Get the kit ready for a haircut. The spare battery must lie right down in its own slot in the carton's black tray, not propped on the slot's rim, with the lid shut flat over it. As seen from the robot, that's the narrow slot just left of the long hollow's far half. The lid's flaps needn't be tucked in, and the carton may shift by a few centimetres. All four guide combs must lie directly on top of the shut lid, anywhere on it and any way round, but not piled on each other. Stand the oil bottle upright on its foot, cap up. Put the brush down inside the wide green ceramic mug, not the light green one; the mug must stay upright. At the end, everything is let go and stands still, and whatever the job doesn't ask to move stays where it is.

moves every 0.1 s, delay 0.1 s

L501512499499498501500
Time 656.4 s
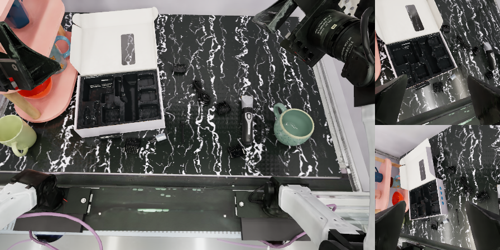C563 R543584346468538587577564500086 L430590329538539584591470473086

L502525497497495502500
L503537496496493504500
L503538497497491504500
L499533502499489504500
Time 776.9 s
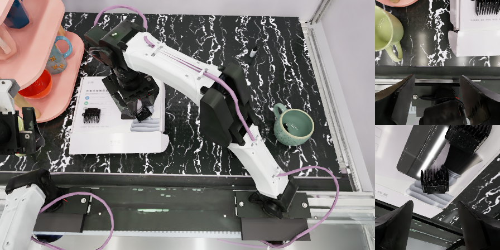C563 R469651339491599514583500556064 L402640309500582557600500500064

R547483495510513506500
R531488501509511506500
R529495501508511505500
R530498500508511505500
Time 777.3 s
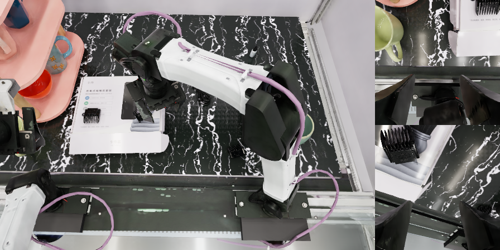C563 R484649334491598519587498549068 L402640309500582557600500500064

R541502495507512504500
R535495498507510504500
R532492500508510505506
R533495500508510505506
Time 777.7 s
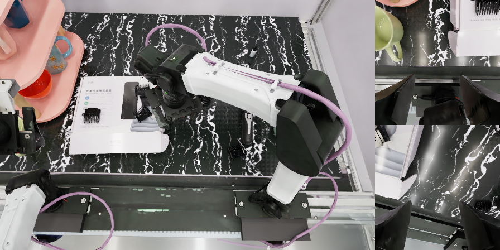C563 R495652330491597524591498542069 L402640309500582557600500500064

R542502494507511503500
R536500496506510502500
R534498497507511503500
R534499497507511503500
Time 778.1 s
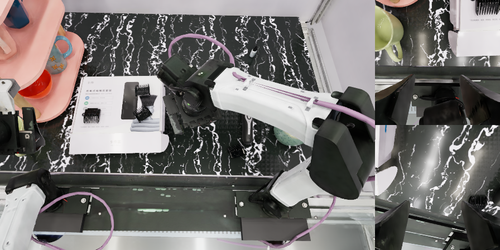C563 R506654327490595530593499536074 L402640309500582557600500500064

R543504493507512502500
R536500495506510501500
R535500496506510502506
R536501496506510502506
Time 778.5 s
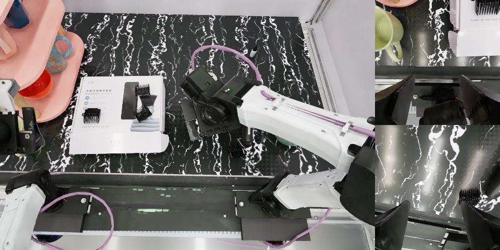C563 R517656323490593536596499529075 L402640309500582557600500500064

R544507492506511501500
R538503493505509500500
R532505494505508500500
R527508496504507500500
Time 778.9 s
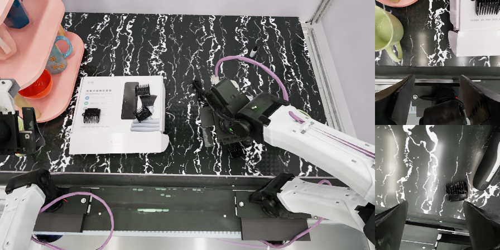C563 R527659320491591541598501520079 L402640309500582557600500500064

R528513495503507499500
R526510496503506499500
R518505499503505499500
R513505501503503499500
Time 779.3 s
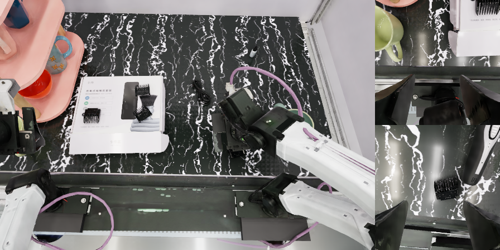C563 R535663318492589544599502514079 L402640309500582557600500500064

R510506501502502498500
R510507501501502498500
R509506501501503498500
R509504502502503499500
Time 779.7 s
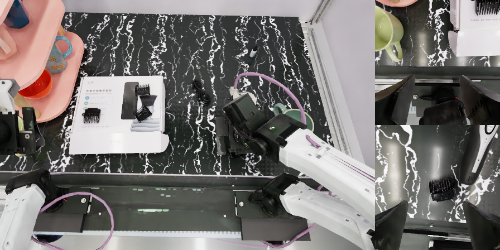C563 R536666317492589546599502512079 L402640309500582557600500500064

R509505501502503499500
R509504501501503499500
R507502502
R505499502
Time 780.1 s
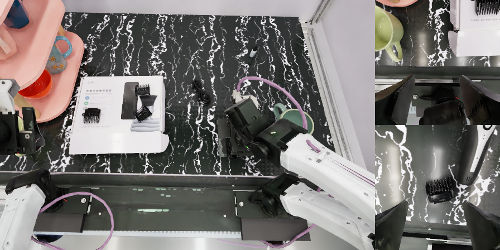C563 R538669317493588547599503511079 L402640309500582557600500500064

R504498502
R505498501
R505499501
R505499501
R505499500
R505499500
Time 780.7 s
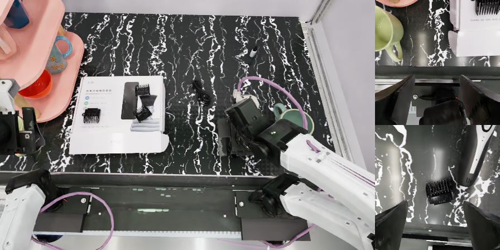C563 R538668317492588547599503510079 L402640309500582557600500500064

R506499500
R506499500
R506499500
R506499500
R506499500
R505499500
R504499499
